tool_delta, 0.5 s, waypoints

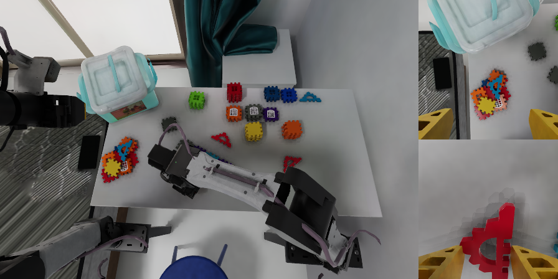R -76 688 121, -3 100 1, 52 0 85, 36. L -339 410 237, 3 88 47, 100 0 -8, 60. Camera 719, -4 93 36, 100 4 0

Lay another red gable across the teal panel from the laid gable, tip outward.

R497500518500495499486 L500500500500500500501
